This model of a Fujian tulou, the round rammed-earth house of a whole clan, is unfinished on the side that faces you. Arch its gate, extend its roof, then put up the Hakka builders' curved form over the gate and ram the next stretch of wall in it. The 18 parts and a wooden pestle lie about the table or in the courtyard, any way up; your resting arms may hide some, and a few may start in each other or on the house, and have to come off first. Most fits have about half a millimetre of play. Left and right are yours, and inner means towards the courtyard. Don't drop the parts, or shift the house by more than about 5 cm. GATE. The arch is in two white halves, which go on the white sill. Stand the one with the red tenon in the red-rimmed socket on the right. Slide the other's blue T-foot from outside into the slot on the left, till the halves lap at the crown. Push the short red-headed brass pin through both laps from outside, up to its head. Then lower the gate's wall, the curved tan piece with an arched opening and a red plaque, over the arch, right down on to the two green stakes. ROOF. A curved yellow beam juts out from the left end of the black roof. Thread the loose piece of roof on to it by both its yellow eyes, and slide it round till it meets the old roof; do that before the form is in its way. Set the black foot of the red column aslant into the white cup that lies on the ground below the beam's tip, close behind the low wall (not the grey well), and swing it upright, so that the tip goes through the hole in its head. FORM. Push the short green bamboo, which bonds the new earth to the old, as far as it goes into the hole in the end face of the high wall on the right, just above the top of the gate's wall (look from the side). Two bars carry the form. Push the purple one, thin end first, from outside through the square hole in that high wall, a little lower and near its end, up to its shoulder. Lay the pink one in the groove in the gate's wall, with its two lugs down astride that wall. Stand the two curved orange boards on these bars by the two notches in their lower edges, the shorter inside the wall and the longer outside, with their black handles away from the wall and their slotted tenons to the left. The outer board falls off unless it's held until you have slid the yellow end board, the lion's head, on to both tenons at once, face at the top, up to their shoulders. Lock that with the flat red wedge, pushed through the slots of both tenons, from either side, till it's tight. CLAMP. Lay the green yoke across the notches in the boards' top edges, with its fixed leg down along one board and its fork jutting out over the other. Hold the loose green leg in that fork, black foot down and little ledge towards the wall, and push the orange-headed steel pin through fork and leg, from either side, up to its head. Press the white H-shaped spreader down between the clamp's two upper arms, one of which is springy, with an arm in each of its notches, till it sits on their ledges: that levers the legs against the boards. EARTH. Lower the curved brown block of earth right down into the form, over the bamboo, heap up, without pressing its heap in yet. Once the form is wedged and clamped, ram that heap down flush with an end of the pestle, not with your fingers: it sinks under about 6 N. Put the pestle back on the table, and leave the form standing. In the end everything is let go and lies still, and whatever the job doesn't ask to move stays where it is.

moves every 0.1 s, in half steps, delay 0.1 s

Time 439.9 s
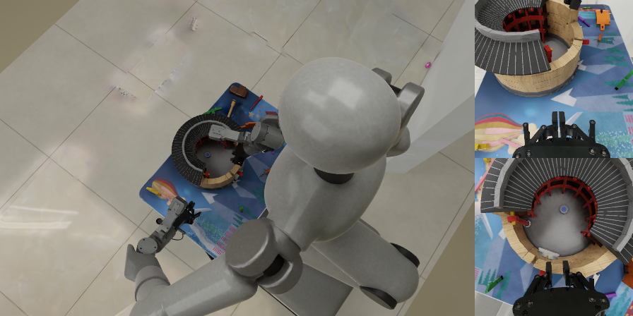C573 R497823353462592506524503597017e602763349 L461837314545557569584500446002e456733235

R544498535499506492500
R543502538501506492500
R554508536496508488500e529482538
R564510544498510486500e531478543
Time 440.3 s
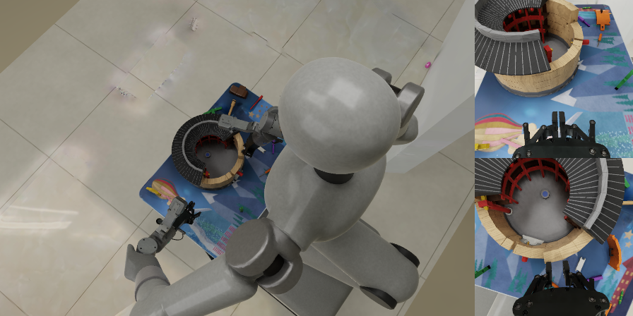C573 R507823361469595506529503596017e607760356 L461837314545557569584500446002e456733235

R546506535498506490500
R546510531498506490500
R554514536496508488500
R563518540496510487500e531472540
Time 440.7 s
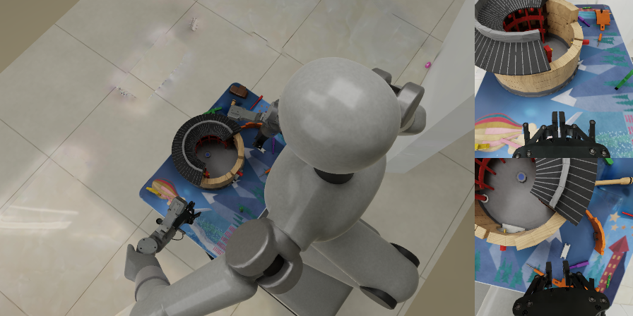C573 R516825368476597506534503594017e612757362 L461837314545557569584500446002e456733235

R548514533498506490500e522474545
R546518535498506490500
R552522532496508488500
R564528542496510487500e522466545
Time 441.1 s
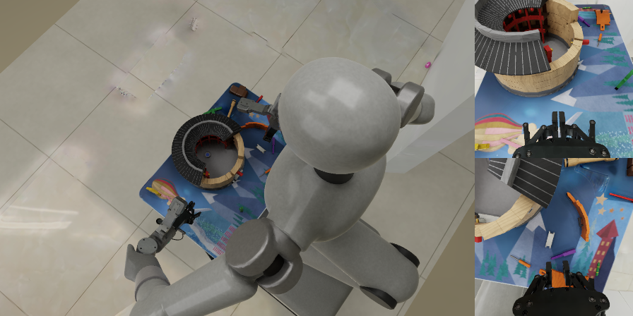C573 R526828375483598505540502592017e617752368 L461837314545557569584500446002e456733235

R547520527496506490500e515464554
R546524535500504490500
R550530532498506488500
R559536539496508487500
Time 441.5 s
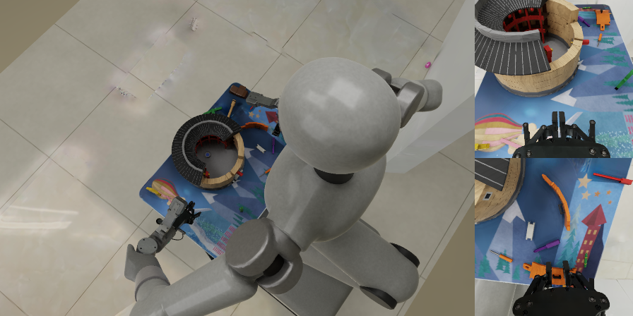C573 R536833381490599503544502590017e620747375 L461837314545557569584500446002e456733235

R545526527496506490500e506464548
R541526528499506492500e504462552
R541528530501504492500
R541528526499504492500
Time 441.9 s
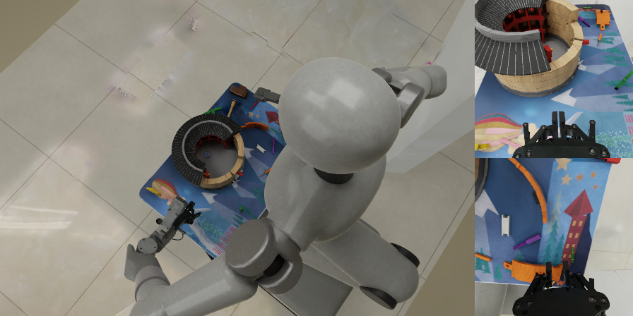C573 R544839387495600502548501587017e621742382 L461837314545557569584500446002e456733235

R533524519497504494500
R523516515e496482525
R516516510e492484526
R513516508501500496500
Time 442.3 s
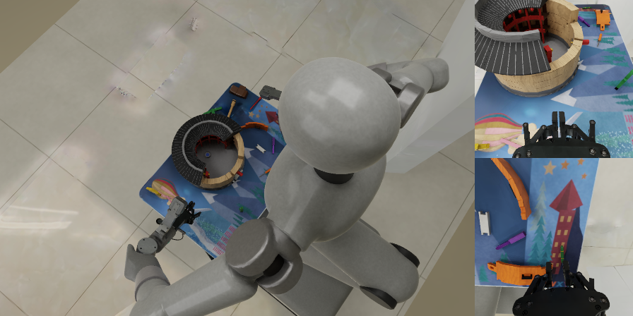C573 R549843390498600500550501586017e621739385 L461837313545557569584499446002e456733235

R511516506
R509514505
R509514503
R509514503498502498500e490494514
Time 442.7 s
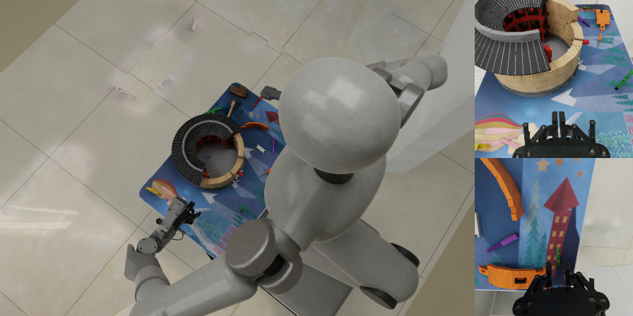C573 R551846392499600501550500587017e620739386 L461837313545557569584499446002e456733235

R507514503e490494516
R507510507
R505504503
R504500501
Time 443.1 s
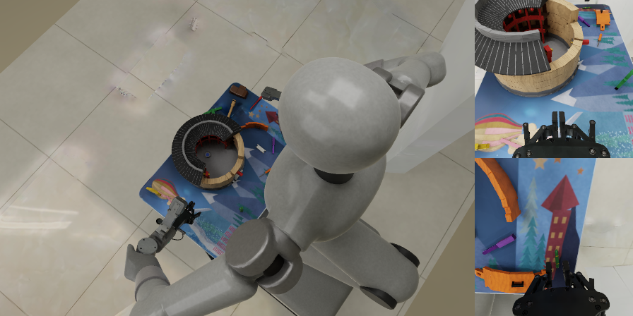C573 R551848392499600500550500586017e619738388 L461837313545557569584499446002e456733235

hold
hold
R504500501
hold
hold
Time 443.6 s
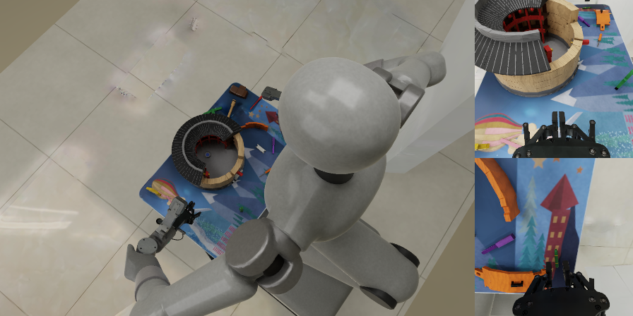C573 R552848392499600500551500586017e619738388 L461837313545557569584499446002e456733235

hold
R502516500
R502528500502498498500
R501528496500496498500
R497522494
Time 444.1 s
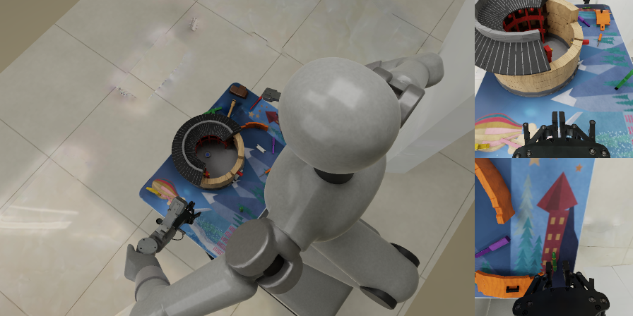C573 R552852392500600501550499587017e618739387 L461837313545557569584499446002e456733235

R500518498
R497516496
R500514498
R498514498
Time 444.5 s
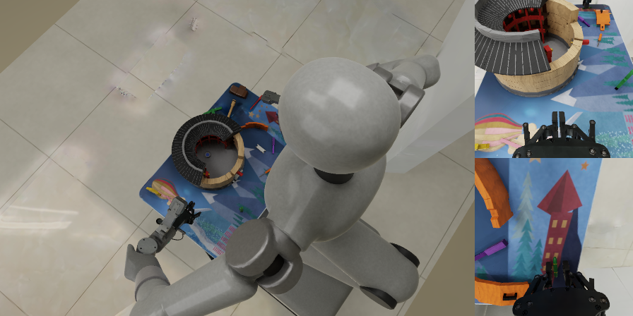C573 R552855392501600501549499587017e617741387 L461837313545557569584499446002e456733235

R498514498
R497510496500500502494
R499506496500500500494e495498507
R501504496498498500485e495496509
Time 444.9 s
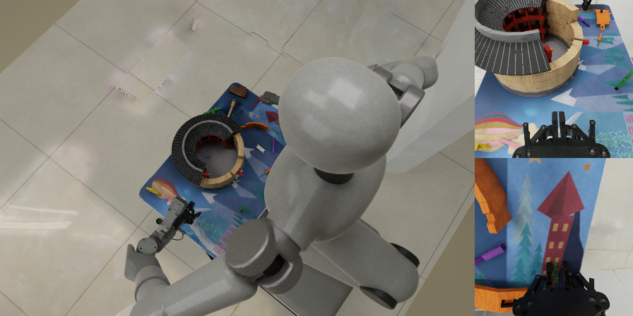C573 R552858392500600501549499587013e616742387 L461837313545557569584499446002e456733235

R500500502500498500488
hold
hold
hold
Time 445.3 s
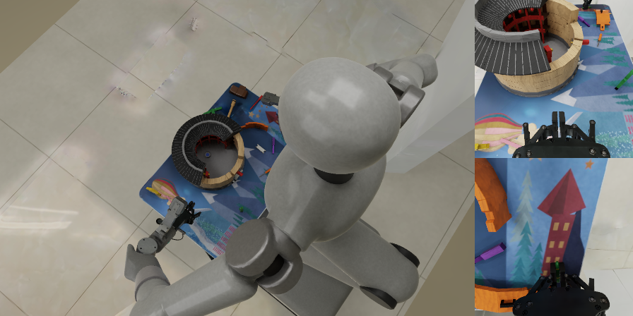C573 R552858392500600501549499587004e615741388 L461837313545557569584499446002e456733235

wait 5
R493478495500496500497
R488456490500490500497
R461448470500472500497
R439452449500456500497
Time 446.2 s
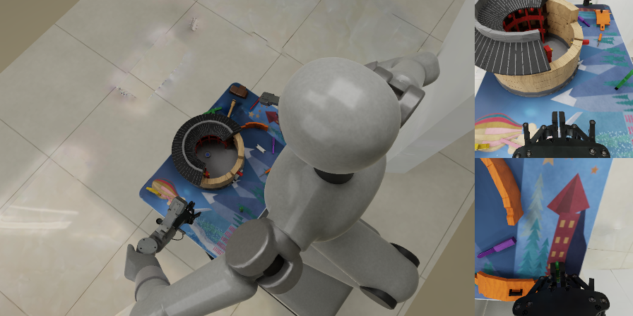C573 R550852390501600500543499590004e615740389 L461837313545557569584499446002e456733235

R414456433501442504497
R409458430500434502497
R414460421498430502497e417506538
R420460422498430502497e407492548
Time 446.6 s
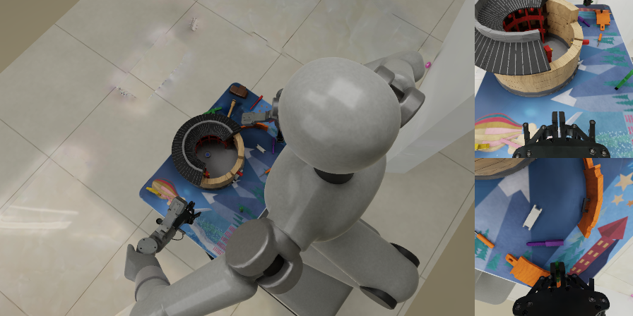C573 R536844376501600500502500600004e606743392 L461837313545557569584499446002e456733235

R439462425502428502497
R446460420503428504497
R460460415502428502497
R461460413502428502497
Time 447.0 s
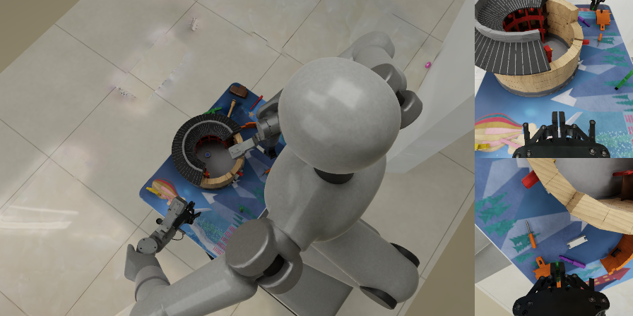C573 R525837358500600499454501589004e584739401 L461837313545557569584499446002e456733235

R439466425502428502497
R413470441502428502497
R394486485503438504497e322398479
R388500520505446503497e349390466
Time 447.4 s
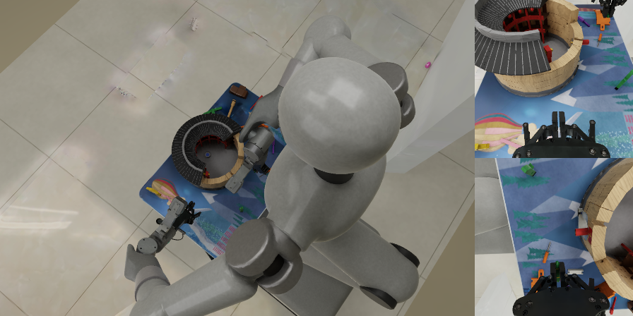C573 R514831341501600497417502556004e554729402 L461837313545557569584499446002e456733235

R415520548509466505497
R448534539507482503497
R485528523502494500497
R494508511
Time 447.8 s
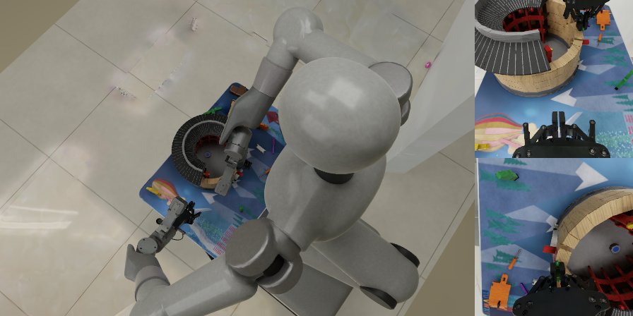C573 R500835346500600499407500536004e536717397 L461837313545557569584499446002e456733235

R497500507
R497500505
R499502504
R499502504
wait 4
R500500502
R501500504502498500497
R501500508
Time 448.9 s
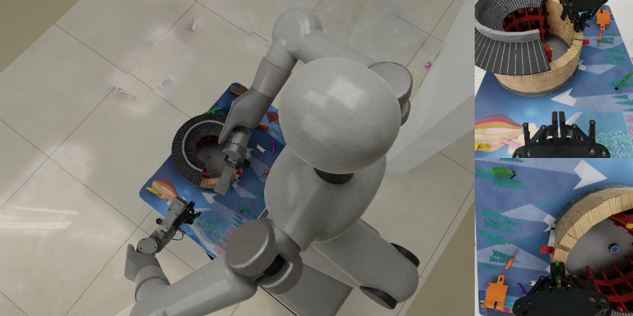C573 R499836347499600500407499536004e536717397 L461837313545557569584499446002e456733235

R504500510
R506502511
R506500511
R505500507
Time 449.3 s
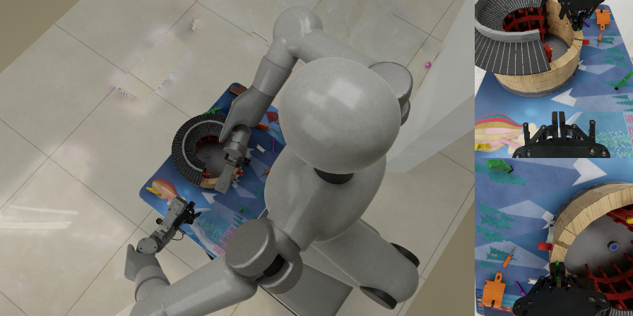C573 R499836348499600500406499535004e536716397 L461837313545557569584499446002e456733235

R505500507
R505502507
R505502507
R505502507
R505502507
R503500506
hold
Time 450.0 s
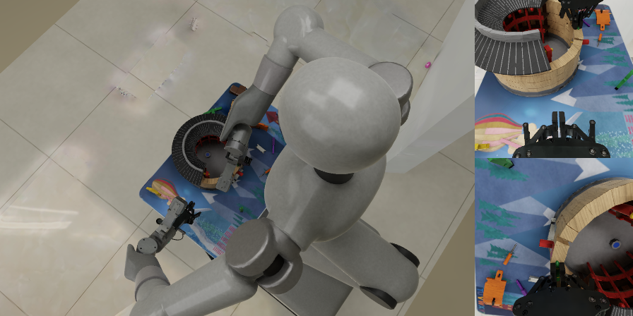C573 R501836350500600501407500536004e536716398 L461837313545557569584499446002e456733235

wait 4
R501500504
R504500510
R504500510
R504500513
R504500513
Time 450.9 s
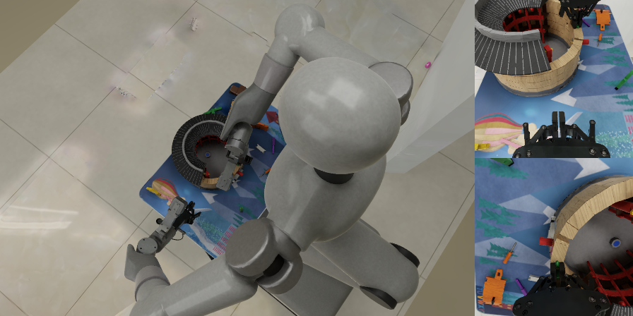C573 R501836351500600500406500535004e537715398 L461837313545557569584499446002e456733235

R504500513
R501500508
R501500504
R501500504
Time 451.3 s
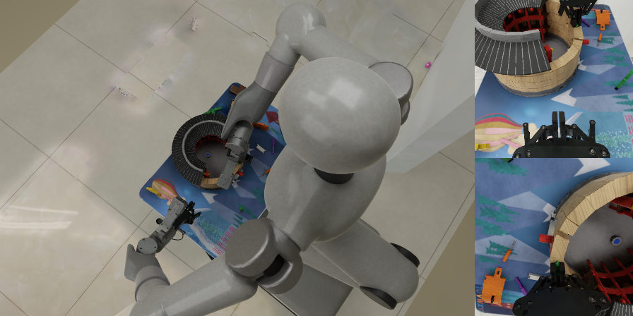C573 R501836352500600500406500535004e537715399 L461837313545557569584499446002e456733235

R501500504
R501500504
R501500504
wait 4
R500500500500500500514
R500500500500500500505
R500500500500500500509
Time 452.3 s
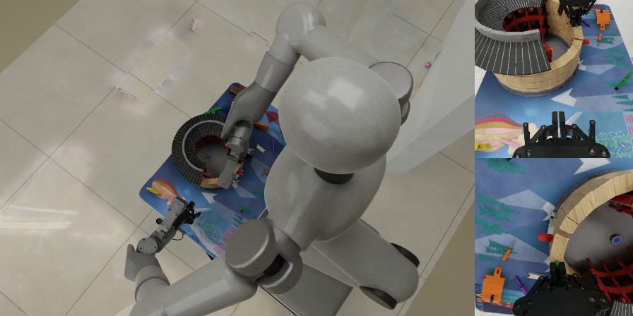C573 R501836352500600501406499535008e538715399 L461837313545557569584499446002e456733235

hold
hold
hold
hold
